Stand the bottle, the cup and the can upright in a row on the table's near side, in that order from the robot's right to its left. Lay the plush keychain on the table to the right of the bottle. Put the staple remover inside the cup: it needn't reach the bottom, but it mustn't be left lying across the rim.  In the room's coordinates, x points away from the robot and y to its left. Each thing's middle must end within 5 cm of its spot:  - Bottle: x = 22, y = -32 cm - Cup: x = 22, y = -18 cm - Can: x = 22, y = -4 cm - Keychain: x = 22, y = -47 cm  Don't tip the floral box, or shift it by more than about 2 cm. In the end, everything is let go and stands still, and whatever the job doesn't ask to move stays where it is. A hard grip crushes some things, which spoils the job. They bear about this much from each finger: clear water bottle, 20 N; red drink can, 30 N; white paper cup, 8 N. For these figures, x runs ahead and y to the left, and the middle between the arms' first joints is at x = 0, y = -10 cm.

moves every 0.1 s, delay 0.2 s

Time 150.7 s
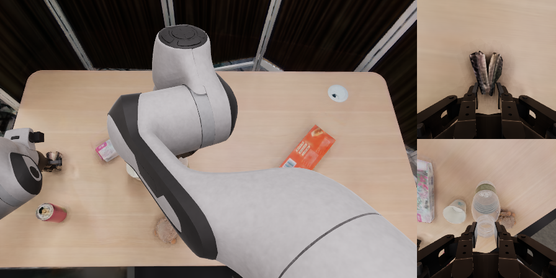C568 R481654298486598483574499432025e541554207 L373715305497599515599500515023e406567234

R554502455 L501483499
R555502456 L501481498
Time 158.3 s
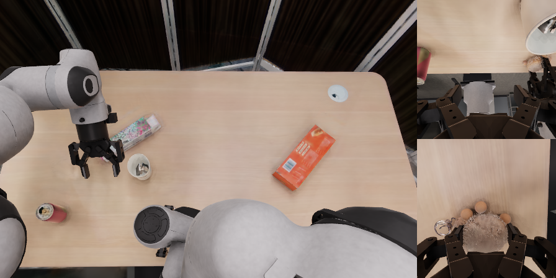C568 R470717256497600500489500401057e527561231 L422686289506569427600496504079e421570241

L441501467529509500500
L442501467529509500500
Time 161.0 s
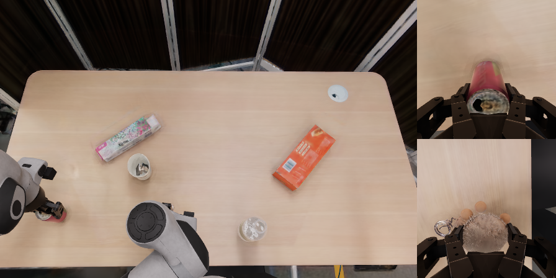C568 R470704256497600500489499401057e528556205 L383707268497598479599500484048e413556210

hold
hold
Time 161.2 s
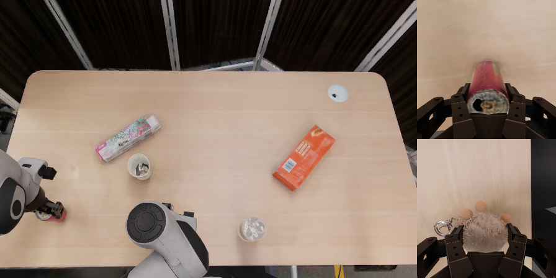C568 R470703256497600500488499401057e528556204 L383707268497598479599500484048e413556210

hold
hold
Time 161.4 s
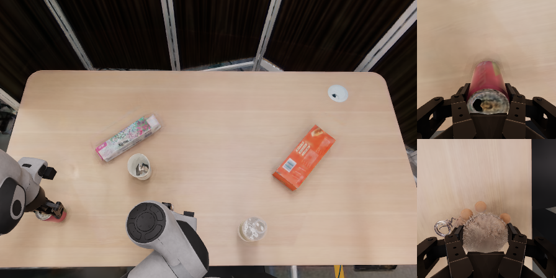C568 R470703256497600500489500401057e528556204 L383707268497598479599500484048e413556210

hold
R501490501 L501500500
R502481501 L501498500
R516465511500498501490 L501495500
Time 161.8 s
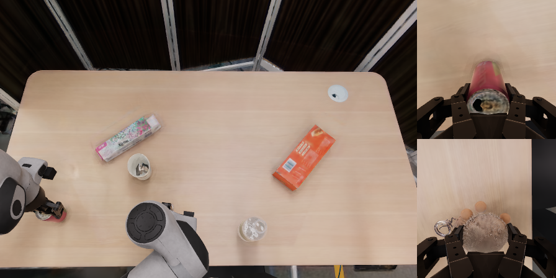C568 R470703256497600500488500401057e529556203 L383707268497598479599500484048e413556210

R529458519500497501490 L501492500
R548468533499495502490 L500488500
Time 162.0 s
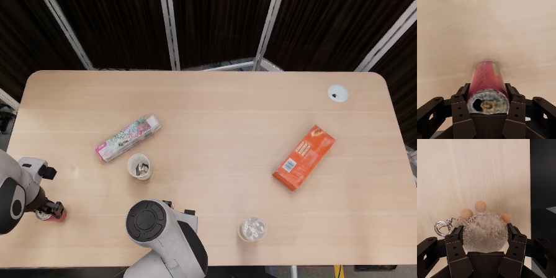C568 R471698257497600501489500401057e530556195 L383707268497598479599500484048e413556210

R555483537499493502490 L500486499
R561499541499492502490 L500482499
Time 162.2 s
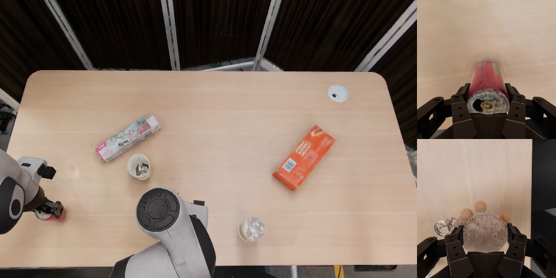C568 R478689262495600501492500400057e534556185 L383705268497598479599500484048e413556209

R561502543500492502490 L500480499
R559506539500491502490 L500481499
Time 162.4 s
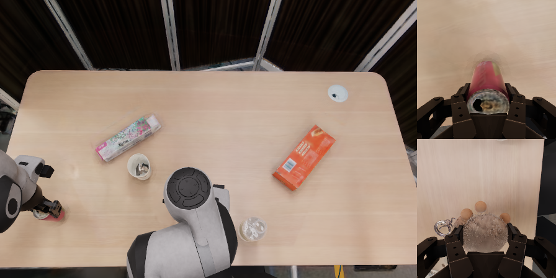C568 R490686270494600500497500400057e536556183 L383702268497598479599500484048e413555206

R560509537499491502490 L500485499
R565509530499492502490 L500490499
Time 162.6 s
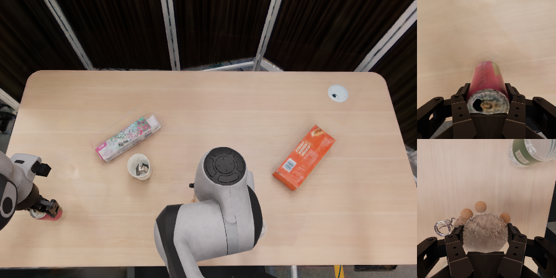C568 R506687280492600499505500400057e537555190 L383698268497598479599500484048e414555201

R567509524499492503490 L500492499
R569509504500491503490 L500495499
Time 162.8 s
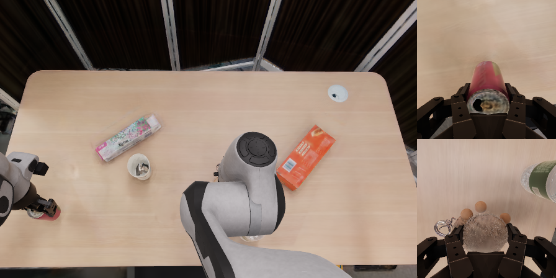C568 R516689285491600498509499400057e538554195 L383696268497598479599500484048e415554200

R569509491500491502490 L500497499
R562508469500491502490
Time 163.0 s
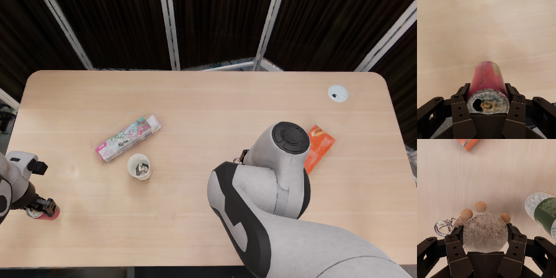C568 R530690289488599497515499401057e540554199 L383695268497598479599500484048e415554199

R555506456500491502490
R548512447500492502490
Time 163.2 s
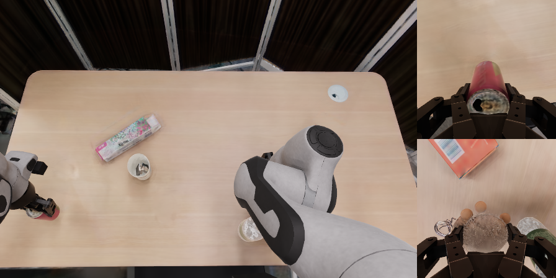C568 R544692285487599496522499402057e542554199 L383695268497598479599500484048e415554198

R547518447500493501490
R539532458500494501490
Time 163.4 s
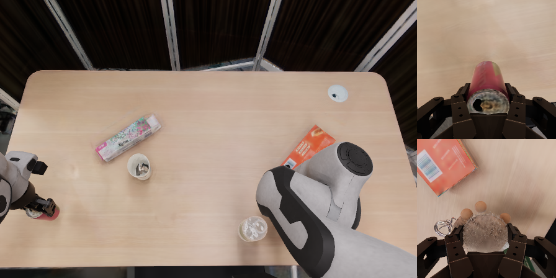C568 R554694276485599495528500404057e543554194 L383695268497598479599500484048e415554198

R532540470498496502490
R516528486500498500490
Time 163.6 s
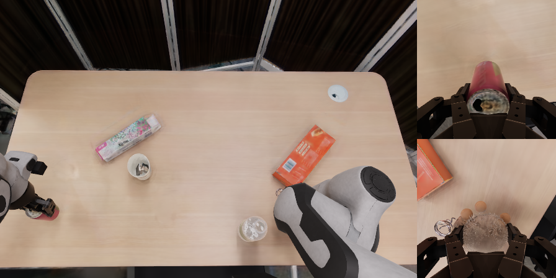C568 R563698265484598494532500405057e543554192 L383695268497598479599500484048e415554198

R506521495e476502547
R501517501503500498490e484503536
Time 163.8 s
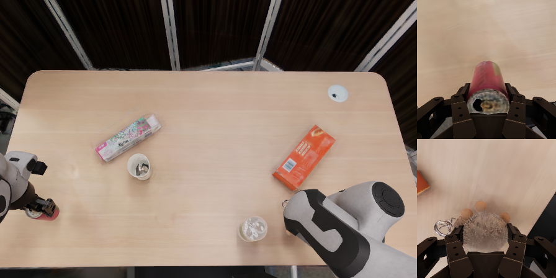C568 R568706259482598492535498406057e545554199 L383695268497598479599500484048e415554198

R500523496e502504538
R501527495e521504539
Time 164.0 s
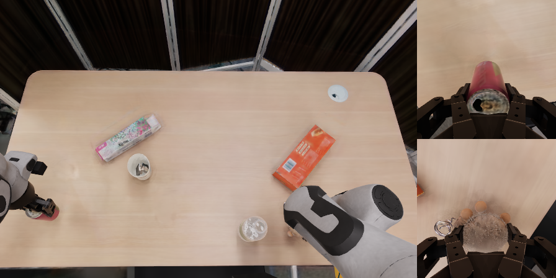C568 R569708260483598493535499406057e544554206 L383694268497598479599500484048e415554198

R501515501
R501504504
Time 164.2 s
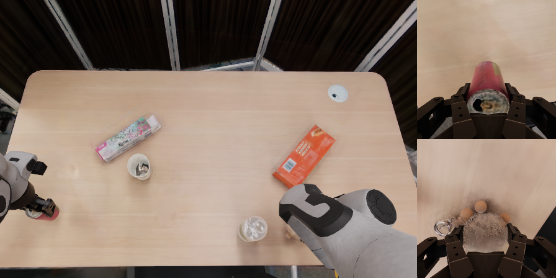C568 R569713258483598493535499406057e544554213 L383695268497598479599500484048e415554198

R500501501500499500528
R500502499500500500528
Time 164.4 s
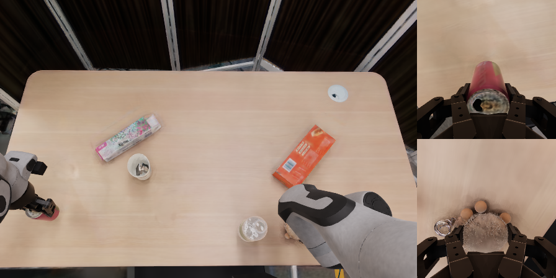C568 R570715259483598494535500406057e547555217 L383694268497598479599500484048e415554198

R500501500500500500528
R501501500500500499521
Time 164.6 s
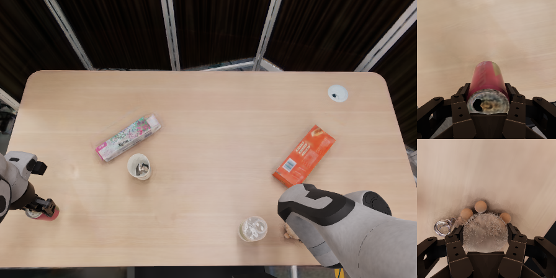C568 R569715259483598494535500406061e547555217 L383694268497598479599500484048e415554198

R500501500500500500512
hold
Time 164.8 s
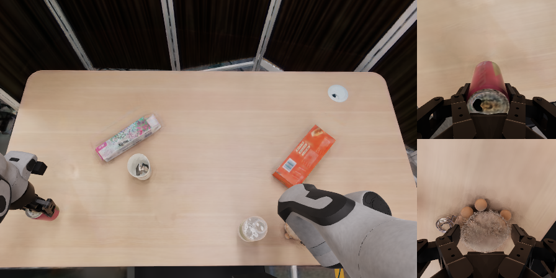C568 R569715259483598494535500406077e547555217 L383694268497598479599500484048e415554198

hold
hold
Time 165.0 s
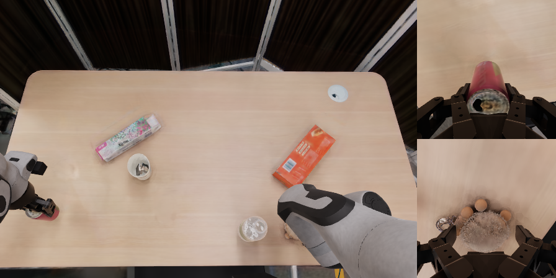C568 R569716259483598494535500406085e548555217 L383694268497598479599500484048e415554198

hold
hold
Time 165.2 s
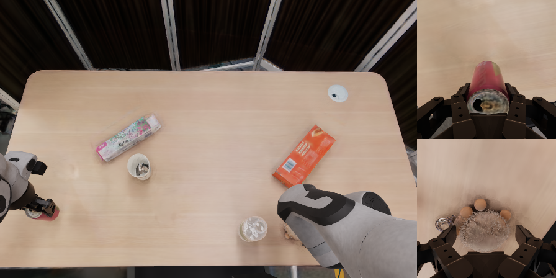C568 R569716259483598494535500406085e548555217 L383694268497598479599500484048e415554198

hold
R500498500 L510501498
R500495500 L519501495
R500488500 L543502490
R500483499 L559503488
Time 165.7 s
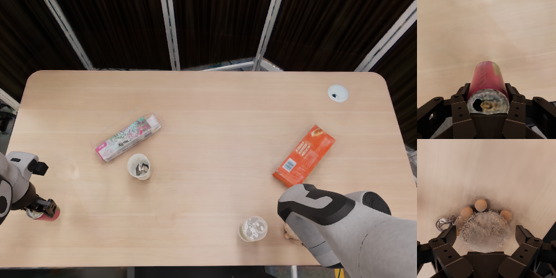C568 R569715259483598494535500406085e547555217 L385695267496598479599500484048e416554197

R500477499 L572504485
R499474500 L572504485
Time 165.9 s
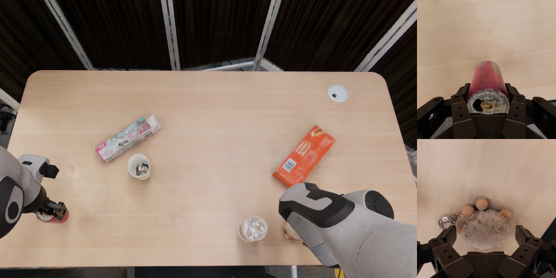C568 R570713259483598494535500406085e544555214 L394695265496598479599500484048e417554194

R503470506 L571503485
R506469511 L572503485
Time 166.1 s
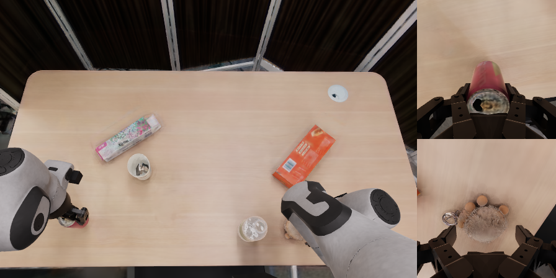C568 R570708259483598494535500406085e537555208 L409696262496598479599500483048e419554189

R509472515 L573504484
R510475515 L573504484
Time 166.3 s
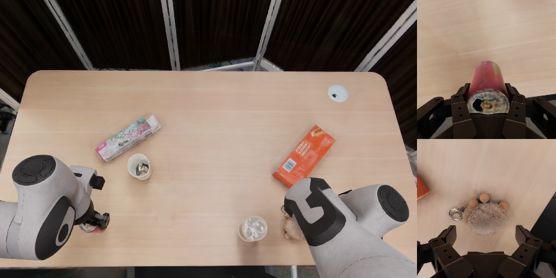C568 R571701262484599494535500406085e529555202 L427697258496598479599500483048e421554186

R509480514e491502499 L567505486
R508482513 L563507487
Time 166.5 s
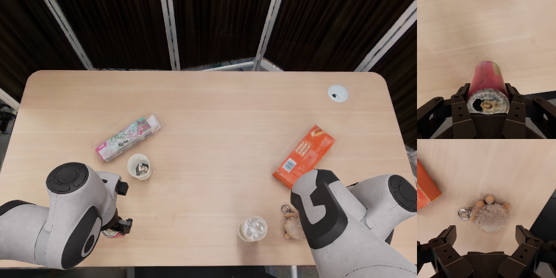C568 R573697264484598494535500406085e527556201 L438697255496598479599500483048e422554185

R506486510 L543514492
R505489508 L528518495
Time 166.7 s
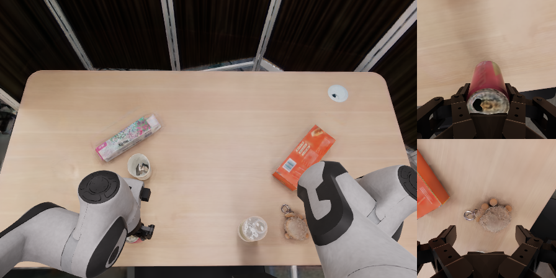C568 R574693267483598494535501406085e526556201 L452698252496598479599500483048e424554187

R503493504 L509518499
R502495503 L504514500
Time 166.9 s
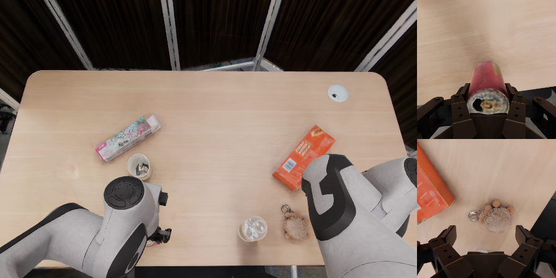C568 R576690270483598494535500406085e525556201 L461702250496598479599500484048e427554193

R501498501 L502508500
L502506500
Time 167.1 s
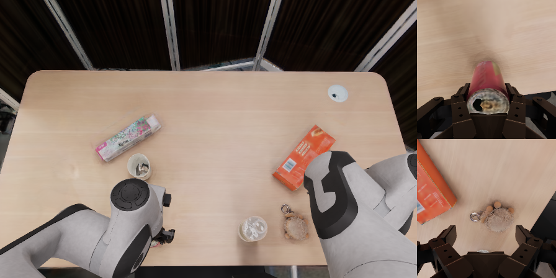C568 R576689271483598494535500406085e525556201 L461705250496598479599500484048e428554196

L501503500500500500537
L501502501500500500537
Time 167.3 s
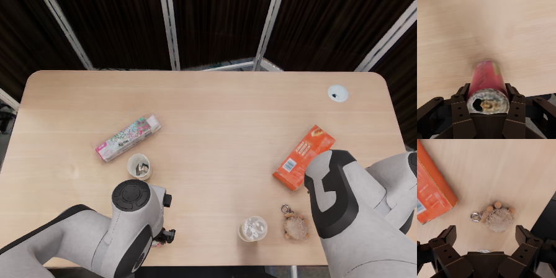C568 R576689271483598494535500406085e525556201 L461706250496598479599500484048e429554198

L501501501500500500533
L501501500500500500524
